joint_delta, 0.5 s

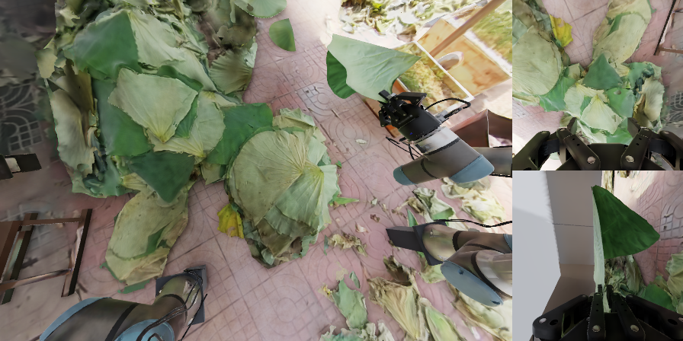R joints 107 -67 128 -237 -85 -93, 552 -209 478, 92 39 -8, -5 -7 -100, 11. L joints 71 -126 111 -103 -82 -15, 376 605 615, 49 -1 -87, 3 100 1, 88. Camera 261 283 826, 27 -12 -96, -16 -98 8

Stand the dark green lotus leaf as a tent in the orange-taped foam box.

R386607306598352494499
